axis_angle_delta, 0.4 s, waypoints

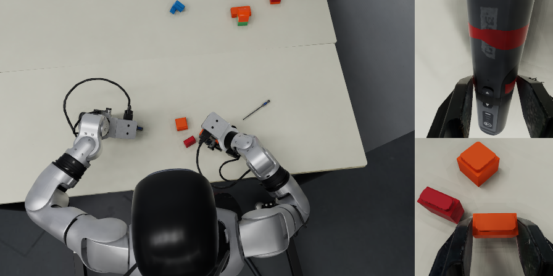R 278 -62 28, 47 60 -65, 78 -62 0, 31. L 328 210 33, 37 9 -92, -90 26 -34, 34. Camera 21 -33 880, 27 -4 -96, -9 -100 1

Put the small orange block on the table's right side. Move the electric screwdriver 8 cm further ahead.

right position: -0.1 -0.2 2.6; rotation: 0.43 0.90 -0.07 0.5; gripper: 2.1
left position: 0.7 -0.3 2.3; rotation: -0.44 -0.79 -0.42 1.5; gripper: 2.2
